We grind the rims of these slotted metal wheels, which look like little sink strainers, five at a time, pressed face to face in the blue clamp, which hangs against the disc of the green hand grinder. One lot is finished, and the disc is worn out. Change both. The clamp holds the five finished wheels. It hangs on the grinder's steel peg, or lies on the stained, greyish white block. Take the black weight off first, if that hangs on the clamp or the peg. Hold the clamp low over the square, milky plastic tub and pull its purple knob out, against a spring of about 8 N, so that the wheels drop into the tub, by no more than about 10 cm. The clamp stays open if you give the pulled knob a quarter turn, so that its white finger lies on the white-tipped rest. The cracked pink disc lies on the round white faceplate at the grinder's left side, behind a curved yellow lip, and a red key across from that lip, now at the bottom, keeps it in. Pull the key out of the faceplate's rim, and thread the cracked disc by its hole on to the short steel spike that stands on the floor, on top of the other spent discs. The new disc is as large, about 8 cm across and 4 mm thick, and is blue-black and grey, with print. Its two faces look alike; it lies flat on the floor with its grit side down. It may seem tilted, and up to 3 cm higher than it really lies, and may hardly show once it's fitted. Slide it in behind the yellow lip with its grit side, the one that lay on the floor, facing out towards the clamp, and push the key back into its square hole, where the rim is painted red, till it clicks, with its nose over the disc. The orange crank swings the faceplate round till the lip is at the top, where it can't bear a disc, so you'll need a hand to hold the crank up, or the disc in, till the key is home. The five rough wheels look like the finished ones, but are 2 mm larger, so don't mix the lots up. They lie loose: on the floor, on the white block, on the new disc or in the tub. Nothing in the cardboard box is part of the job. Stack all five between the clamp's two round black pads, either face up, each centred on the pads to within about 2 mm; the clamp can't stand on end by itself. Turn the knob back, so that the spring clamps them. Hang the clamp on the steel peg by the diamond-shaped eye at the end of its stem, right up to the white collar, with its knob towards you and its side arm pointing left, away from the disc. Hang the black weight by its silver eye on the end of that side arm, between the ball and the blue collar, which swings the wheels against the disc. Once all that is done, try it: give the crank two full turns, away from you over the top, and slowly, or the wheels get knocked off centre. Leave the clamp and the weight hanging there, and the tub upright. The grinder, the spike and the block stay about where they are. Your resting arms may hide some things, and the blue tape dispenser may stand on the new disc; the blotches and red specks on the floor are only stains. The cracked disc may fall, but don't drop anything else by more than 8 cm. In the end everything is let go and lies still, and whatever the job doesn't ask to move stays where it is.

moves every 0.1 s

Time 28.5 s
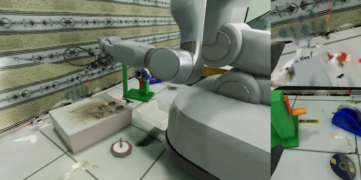C524 R574571529427556541549500587102e688484447 L437572475450557565580501560101e530529352

L507500500500504500500
L515499500500507500500
L527499500500513500500
L538498501500518499500e478483465
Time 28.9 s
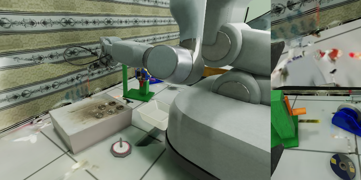C524 R574571529427556541549500587102e688484447 L445571475459557572587501549101e526526346

L550498499499524499481e469475458
L560497500499529500481
L569497499500532500465
L571497498500534499475
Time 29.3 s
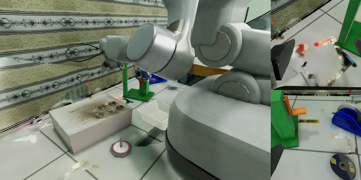C524 R574571529427556541549500587102e688484447 L470570475493557582600500508072e513516332

L567498498499532499469
L559497500499529500481
L549498500500524500488
L538498500500520500500
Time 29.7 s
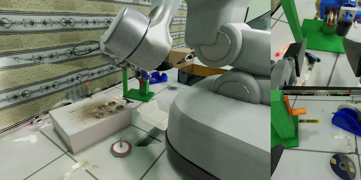C524 R574571529427556541549500587102e688484447 L494569475525557578595499470048e502511330

L525500500500513500500
L516499501500508500500
L508501499500504500500
hold
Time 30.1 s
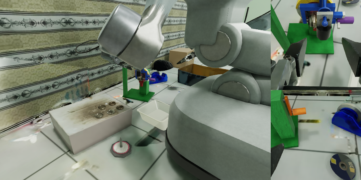C524 R574571529427556541549500587102e688484447 L500568475533557575592499460047e499510332

hold
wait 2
L503505506
L506510512
L510516521
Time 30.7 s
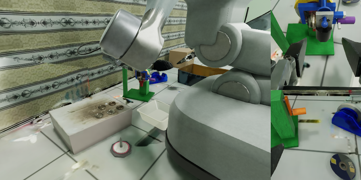C524 R574571529427556541549500587102e688484447 L501571478534557575591499459047e499512335

L511521525
L509516520
L505510513
L500505507
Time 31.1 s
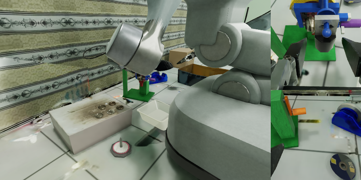C524 R574571529427556541549500587102e688484447 L504577485534557575591499459047e501517341

L501502503
L500500501500500500466
L500500502500500500466
L500500502500500500475
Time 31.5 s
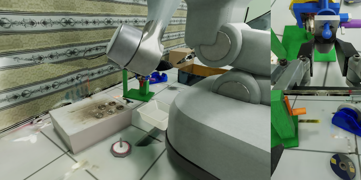C524 R574571529427556541549500587102e688484447 L505577485534557575591499459026e501517342

L500500501500500500488
L499500500500500500488
L499500500500500500488
L499497500
L499495499
L498493498
L499491498
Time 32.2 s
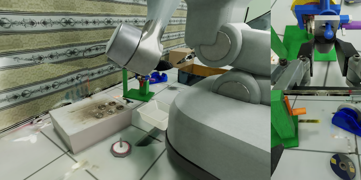C524 R574571529427556541549500587102e688484447 L504576485533558575591499459026e500517341

L499494494
L497497490
L496498487
L495498487
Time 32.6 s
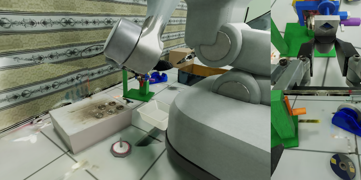C524 R574571529427556541549500587102e688484447 L502576481533558574591499460026e500514338

L492498481
L488498475
L477503473
L470505477500499500490
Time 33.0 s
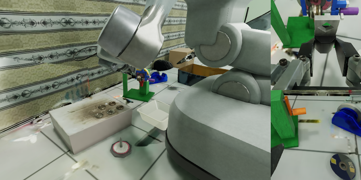C524 R574571529427556541549500587102e688484447 L496576471534557575591499459026e498510332

L456511476
L448513474500498500490
L440516473500497500490
L438516473500497500490
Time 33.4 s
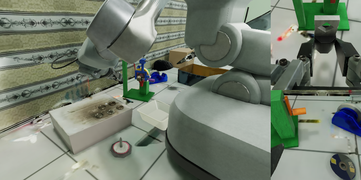C524 R574571529427556541549500587102e688484447 L476581461533557575592499461026e494506331

L438516472499497500490
L437515472499497501490
L438514472500497501490
L439514472500497500490
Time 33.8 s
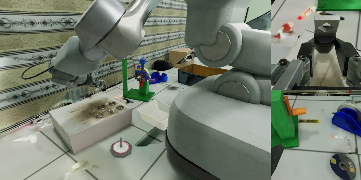C524 R574571529427556541549500587102e688484447 L453587450531558576593499463026e489506336

L446513475500497500490
L453510480500497500490
L470515487
L481519493
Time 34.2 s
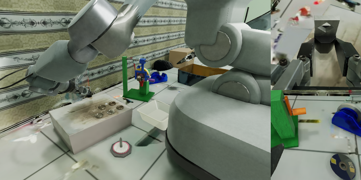C524 R574571529427556541549500587102e688484447 L437593443528558576594500465026e484507343

L494520497
L497517498
L499511500
L500507501
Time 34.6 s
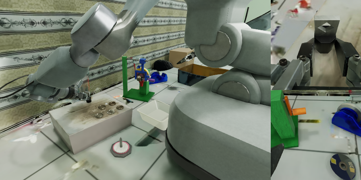C524 R574571529427556541549500587102e688484447 L436599442528558576594499466026e483509348

L499503501
hold
L501501499500500500521
L501501499500500500521
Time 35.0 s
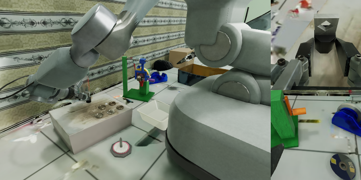C524 R574571529427556541549500587102e688484447 L436600442528558577594499466034e483509349

L501501499500500500517
L500501500500500500505
hold
hold
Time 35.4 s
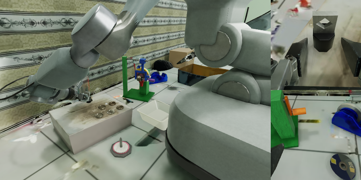C524 R574571529427556541549500587102e688484447 L436600442528558577594499466045e483509348

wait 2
L498493495
L496487488
L493480478
L494476473
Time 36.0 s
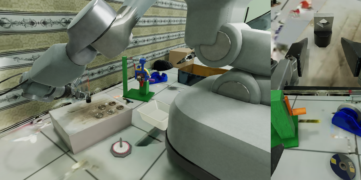C524 R574571529427556541549500587102e688484447 L435595438528558577594499466045e483507345

L504483473494499503500
L515492474490498505500
L532496472484500508500
L539498466479500510500
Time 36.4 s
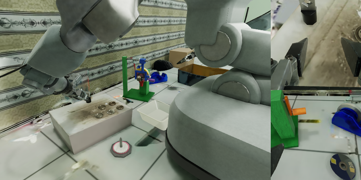C524 R574571529427556541549500587102e688484447 L438592423518574565596502471045e486494326

L543493464475501509500
L546492463472500508500
L538491470476499506505
L533491476481499503505
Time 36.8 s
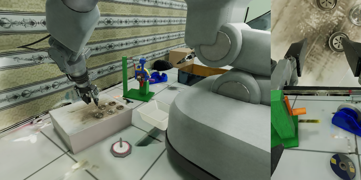C524 R574571529427556541549500587102e688484447 L452590408508594534596502473047e485475314

L520494482487498501500
L512495489492499500500
L505498494496499500500e495491501
L503499498e496493501
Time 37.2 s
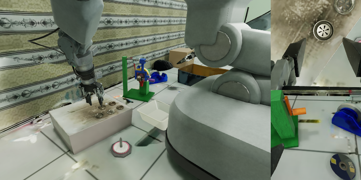C524 R574571529427556541549500587102e688484447 L456589404507597525597499475049e483471314

hold
hold
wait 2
L500509501
L501519502
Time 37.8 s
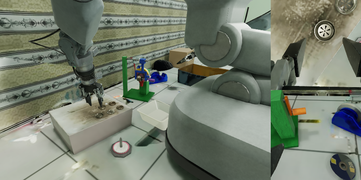C524 R574571529427556541549500587102e688484447 L456591405506597525597500475049e484473314

L503531503
L503537505
L503529504
L501518503
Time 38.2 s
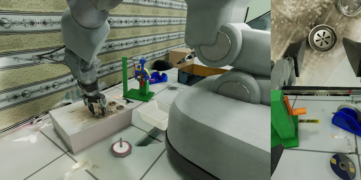C524 R574571529427556541549500587102e688484447 L457603406507597524597499475049e486483317

L498507502
L500503501
L501502499500500500476
L501502499500500500476
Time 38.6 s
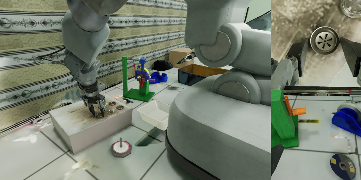C524 R574571529427556541549500587102e688484447 L457603407507597525597499475040e486484318

L500502499500500500483
L499500499500500500491
L499500499500500500491
L500500499500500501491
hold
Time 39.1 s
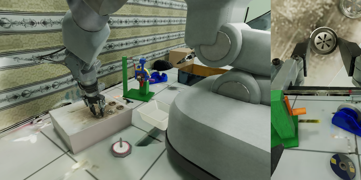C524 R574571529427556541549500587102e688484447 L457603407507597525597500475036e487484318

hold
hold
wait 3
L500493500
L500485501
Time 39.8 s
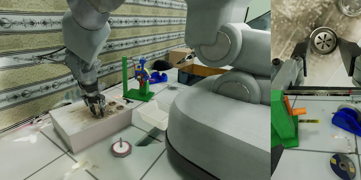C524 R574571529427556541549500587102e688484447 L457602406506597524597500475036e486484318

L499483515500503500490
L501486527500507500490
L502488546501510500490
L502490557501513500490
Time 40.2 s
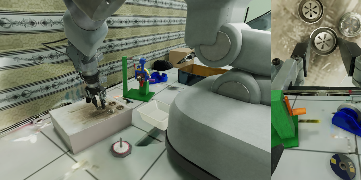C524 R574571529427556541549500587102e688484447 L458597418509597522593500464036e483488324

L501494566502514500490
L499498568501514499490
L499502560501513499490
L496503552501511501490
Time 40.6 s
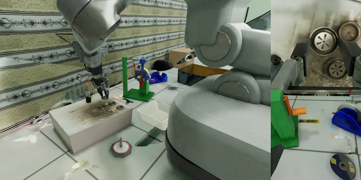C524 R574571529427556541549500587102e688484447 L459597442514597521585500447036e477499343

L496509532500506501490
L499513520501503500490
L498514506
L499511502
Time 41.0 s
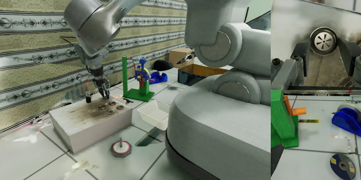C524 R574571529427556541549500587102e688484447 L458602449514597521583500444036e476503351

L499505501
L500502501
L500501501500501500515
L500501501500501500515
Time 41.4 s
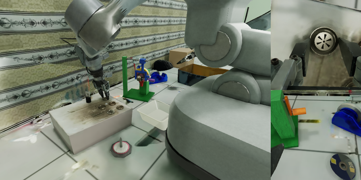C524 R574571529427556541549500587102e688484447 L458603449514597521582500443042e476504351

L500500501500500500512
Le503504502
Le503504502
hold
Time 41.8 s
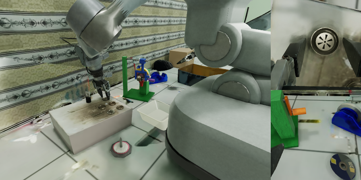C524 R574571529427556541549500587102e688484447 L458603449514597521583500444049e477504351

hold
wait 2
L500492500
L501484501
L504480507504500498500
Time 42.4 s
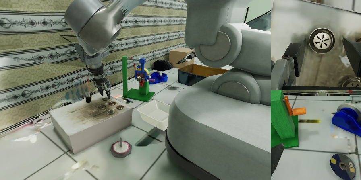C524 R574571529427556541549500587102e688484447 L459599450515596522582500443049e477504350

L509481514508499496500
L517485521513497493500
L525488528518497490500
L532487536522496487494
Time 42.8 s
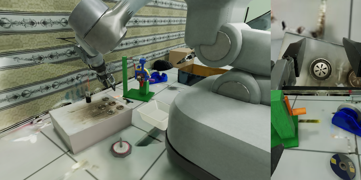C524 R574571529427556541549500587102e688484447 L467592460525587543584502446049e481506346

L536486541525495485494
L538485542527494484490
L538486541527494483493
L536488538525494484491
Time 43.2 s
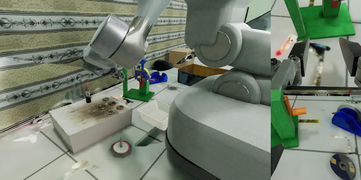C524 R574571529427556541549500587102e688484447 L484584479538555574588503452039e493515346

L532490536523494486494
L525493528518495488500
L520495523514496490500
L511497515509497494500
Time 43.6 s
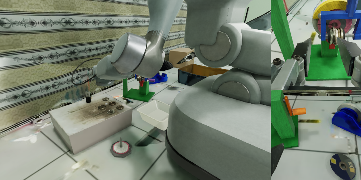C524 R574571529427556541549500587102e688484447 L494579491540529587591500458034e503523351

L508499510506498496500
L502500504503499498500
L500502501
hold
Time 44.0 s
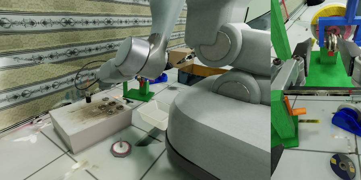C524 R574571529427556541549500587102e688484447 L495579492540524588591500459034e506524354

hold
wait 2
L502502509
L506505517
L512508528500500499493
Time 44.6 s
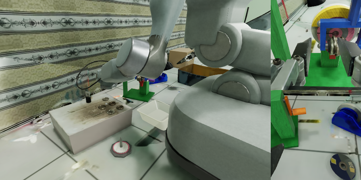C524 R574571529427556541549500587102e688484447 L497580497540524589591499459034e506526357

L514511533499500499493
L512509527499500500495
L507507518
L502505508
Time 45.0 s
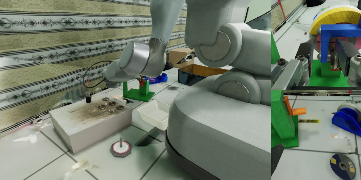C524 R574571529427556541549500587102e688484447 L501583507540524588591499459028e507528365

L501502503
L500502500500500500472
L500502500500500500472
L500502500499500500482
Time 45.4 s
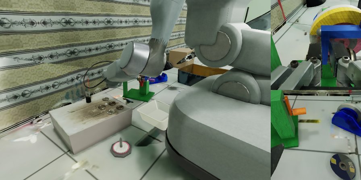C524 R574571529427556541549500587102e688484447 L501583507540524588591499459010e507528366

L500501500499500500491
L500501500500500500491
L500501500500500500491
hold
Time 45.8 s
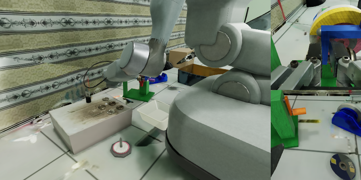C524 R574571529427556541549500587102e688484447 L501583507540524588591499459010e507528366

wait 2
L500499500
L500498500
L507498497
L513498494
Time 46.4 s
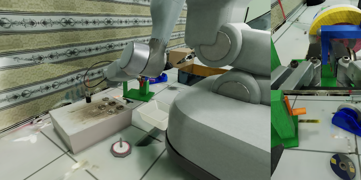C524 R574571529427556541549500587102e688484447 L502583506540525588591499459010e508528365

L521498492
L522498491
L524498490
L525499489
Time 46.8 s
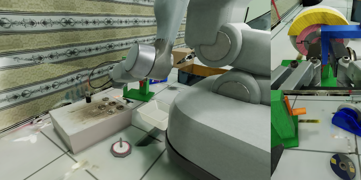C524 R574571529427556541549500587102e688484447 L510583503540524588591499459010e512528360

L525499488
L526499488500501501491
L513496486499505507491
L500491486500508512491
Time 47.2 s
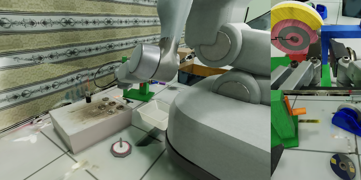C524 R574571529427556541549500587102e688484447 L517584497542529586589504455010e512527354

L483486486499513519491
L480484487498517523491
L472478495498519526491
L472477499497521526491
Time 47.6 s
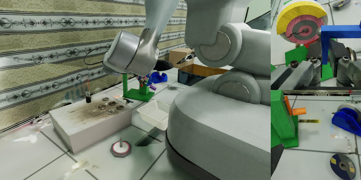C524 R574571529427556541549500587102e688484447 L509582492548546575574524437010e500521352

L469476506496522526491
L465478510495521526491
L464481515495521526491
L463484516494522525491
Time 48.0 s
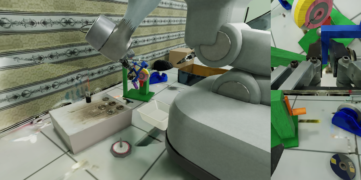C524 R574571529427556541549500587102e688484447 L494575494545573552534540415010e481513367

L462491518494521525491
L460497519493520526491
L461509516492520526491
L461515517492520526491
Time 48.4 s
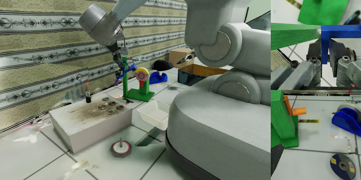C524 R574571529427556541549500587102e688484447 L477577501525591532492535407010e472505387

L461531510491518527491e489479540
L461541506491517527491e494484535
L465554497491515526491
L470560494493512524491
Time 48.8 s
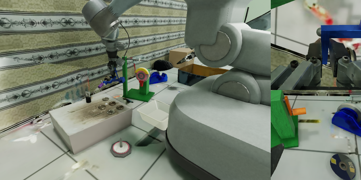C524 R574571529427556541549500587102e688484447 L461594503493598519461515409010e472501400

L478564487494509520491
L483565483494507517491
L489558485495505511491
L494550489497503507491
